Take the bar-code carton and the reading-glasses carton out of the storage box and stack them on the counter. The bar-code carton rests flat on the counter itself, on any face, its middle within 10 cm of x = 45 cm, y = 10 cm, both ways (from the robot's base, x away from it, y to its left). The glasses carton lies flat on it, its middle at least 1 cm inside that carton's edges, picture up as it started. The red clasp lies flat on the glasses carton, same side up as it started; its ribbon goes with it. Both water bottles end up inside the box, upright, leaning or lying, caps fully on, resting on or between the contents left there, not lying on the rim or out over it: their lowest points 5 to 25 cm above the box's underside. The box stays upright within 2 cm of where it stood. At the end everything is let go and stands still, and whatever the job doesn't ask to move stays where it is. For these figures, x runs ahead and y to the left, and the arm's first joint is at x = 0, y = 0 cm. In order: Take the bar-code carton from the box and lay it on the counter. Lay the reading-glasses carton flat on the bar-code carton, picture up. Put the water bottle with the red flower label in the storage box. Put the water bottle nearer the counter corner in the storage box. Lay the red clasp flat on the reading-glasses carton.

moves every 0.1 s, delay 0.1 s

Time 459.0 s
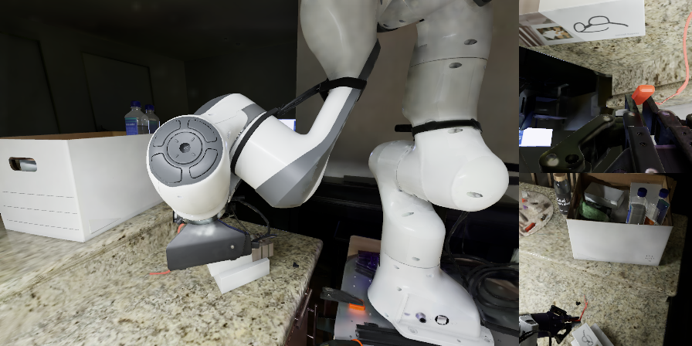C513 R473557370485558580402503479012e571443350

R530507517495504502490
R524514513495503502490
R517518509495503502490
R509519505495502503490
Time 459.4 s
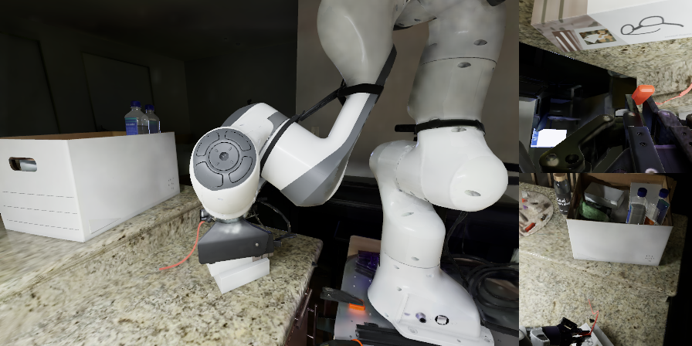C513 R484561377490559580401503485012e577442351

R501516501495501503490
R494515499496499503490
R488513497496498502490
R485513496497498502490
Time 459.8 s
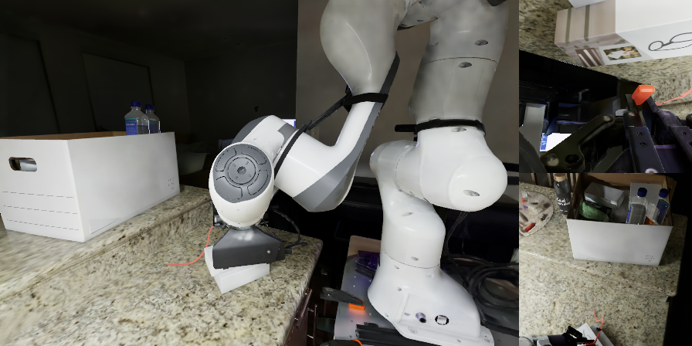C513 R489566379491559580401502487012e577442351

R484513495497498502490
R483514494497498502490
R483514494497498502490
R482514494496498501490
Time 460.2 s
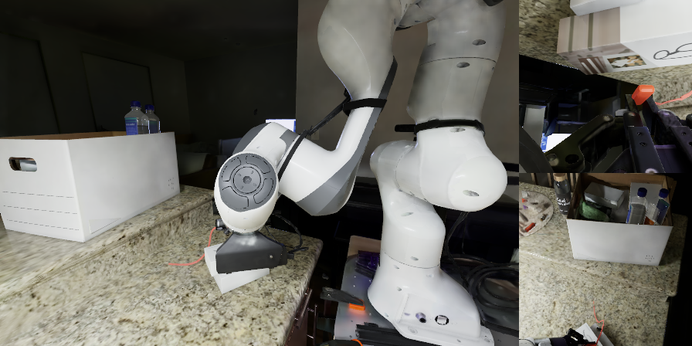C513 R490569379491559580401502488012e575442351

R482513494496498501490
R482510494496498501490
R481507494497498502490
R481505494497498502490
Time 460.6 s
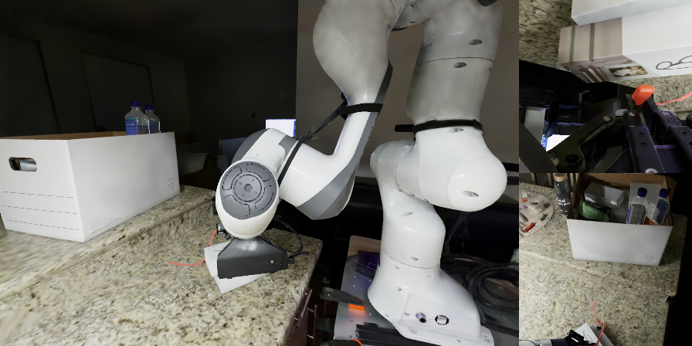C513 R490571379491559580401502488012e574443351

R481504493497498502490
R481503493497498501490
R481503493497498501490
R481503493497498501490
R481503493497498501490
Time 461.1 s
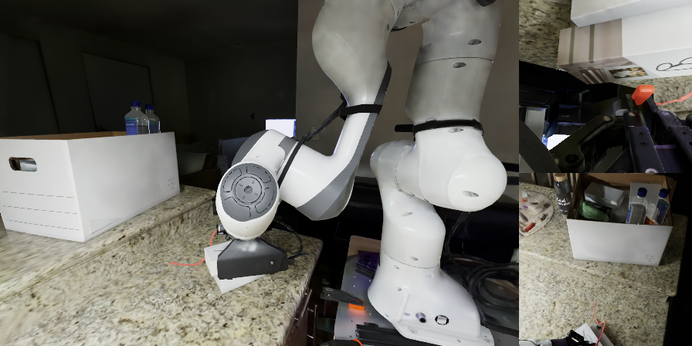C513 R490571379491559580401502488012e573443351

R481503493497498501490
R481503493497498501490
R482502494497498501490
R486502497
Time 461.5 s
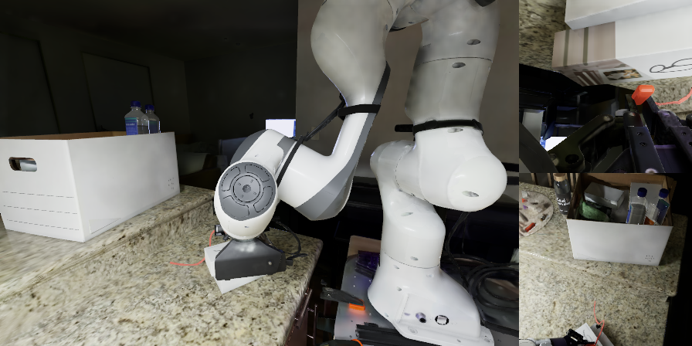C513 R487572378490561579401501486012e572443351

R492501499
R495501500
R497500499
R497500499
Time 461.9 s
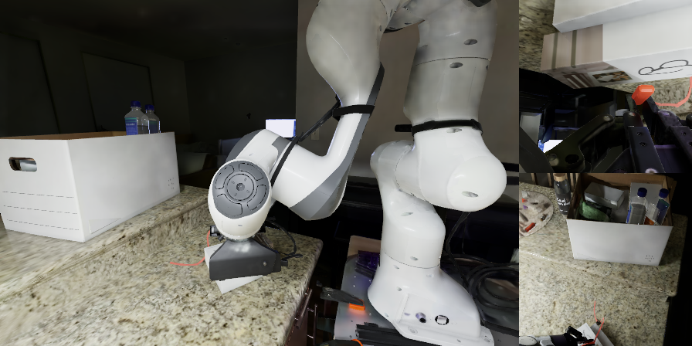C513 R486572378489561578401500486012e571443351

R497500499
R497500499
R497499499
R497499499
R497499499
R498500500
R498500500
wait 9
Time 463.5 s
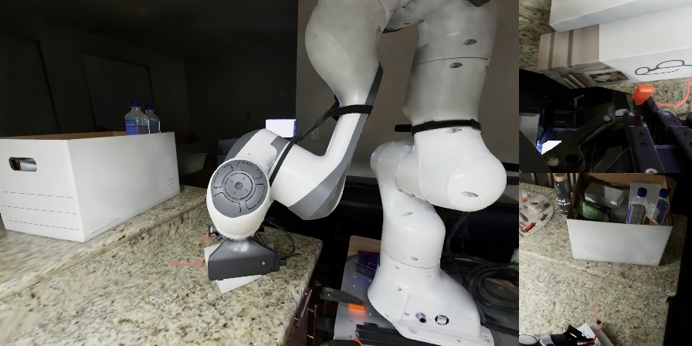C513 R485572378489562578401501486012e570443351

R500503501
R500507501
R500506501
R500508502
R500509502
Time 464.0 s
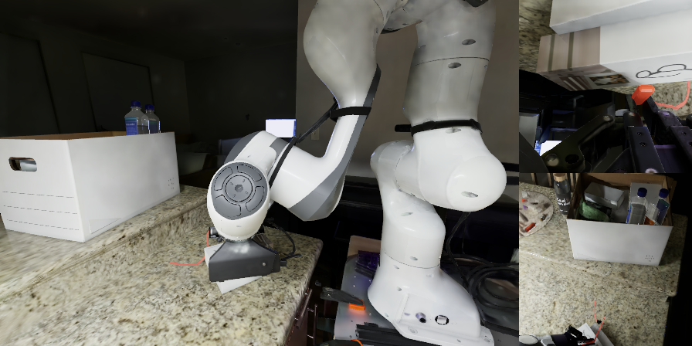C513 R485573378489562578401502485012e570443351

R500508502
R500508501
R500507500
R500507499
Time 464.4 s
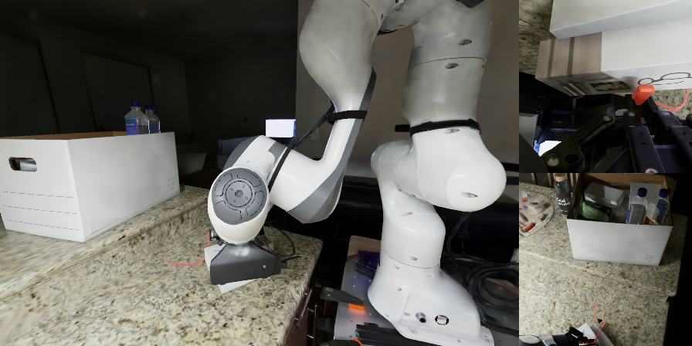C513 R485576379489562578401503485012e568444351

R500507499
R500505499500501503520
R499503499500501502520
R500501499500502502520
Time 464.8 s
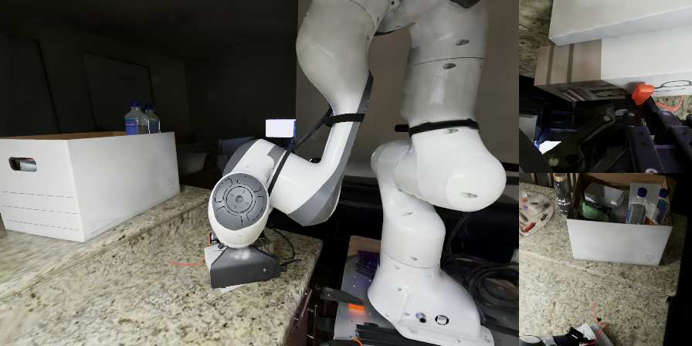C513 R485577379489562578401502484022e566444351

R500501500500502502510
R500501500
hold
hold
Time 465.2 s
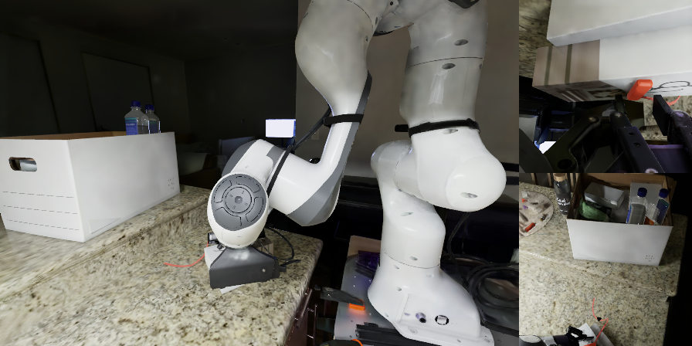C513 R485577379489562578401502485032e566444351

hold
hold
hold
hold
